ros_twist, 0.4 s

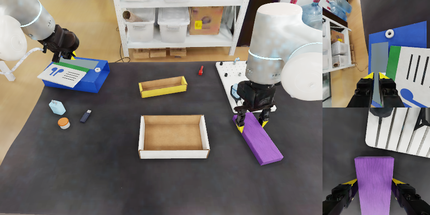R 592 -269 17, -22 -4 -97, 23 -97 -1, 70. L 905 402 100, 45 -10 -89, -87 18 -46, 10. Camera 173 35 595, 67 0 -75, -1 -100 -1

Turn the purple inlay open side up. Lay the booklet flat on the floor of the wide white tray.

right_twist: {linear: {x: 0.000, y: 0.000, z: 0.000}, angular: {x: 0.00, y: 0.00, z: 0.01}}
right_gripper: {position: 0.058}
left_twist: {linear: {x: -0.108, y: 0.043, z: 0.039}, angular: {x: -0.11, y: -0.46, z: -0.01}}
left_gripper: {position: 0.040}
